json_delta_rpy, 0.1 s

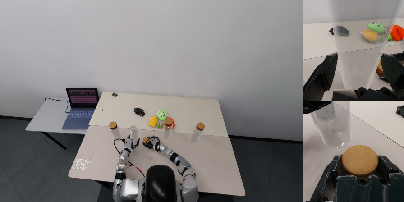R 348 104 10, 44 82 -37, 88 -48 -1, 49. L 336 179 82, 94 -29 -15, -29 -96 0, 63. Camera -86 37 1017, 64 3 -77, 6 -100 0

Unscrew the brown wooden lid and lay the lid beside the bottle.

{"right": {"position": {"x": 0.2, "y": -0.3, "z": -0.8}, "rotation": {"roll": 0.3, "pitch": 0.1, "yaw": 0.0}, "grip": 1.00}, "left": {"grip": 0.27}}
